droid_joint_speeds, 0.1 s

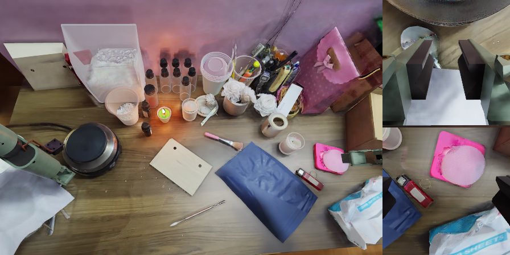R joints 116 -72 -65 -119 27 135 6, 399 -450 143, 26 0 -97, 2 -100 0, 75. L joints 45 73 -44 -103 -52 111 -41, 403 293 70, -1 3 -100, -53 -85 -2, 22. Camera 268 0 626, 42 -7 -91, -5 -100 5

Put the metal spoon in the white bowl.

[0.00, 0.00, 0.00, 0.00, 0.00, 0.00, 0.00, 0.00, -0.16, -0.30, 0.15, 0.08, -0.33, -0.20, 0.57, 0.69]
